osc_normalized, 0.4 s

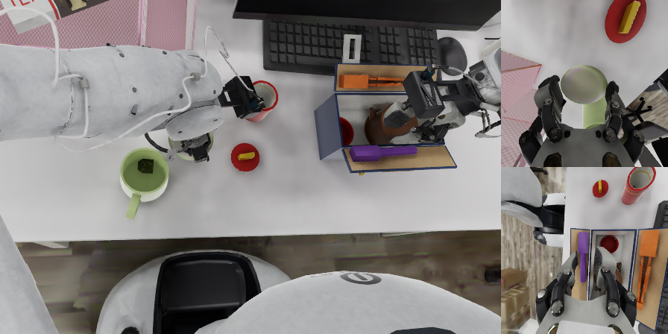R 358 -236 184, -25 58 -77, 97 9 -24, 29. L 377 95 57, 6 -16 -99, -94 -34 0, 77. Camera 151 189 851, 20 -24 -95, -4 -97 24

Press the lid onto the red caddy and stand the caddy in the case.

[-0.004, 0.298, 0.033, -0.066, -0.085, 0.026, 0.51, -0.059, 0.086, 0.331, 0.003, 0.007, -0.030, 0.41]
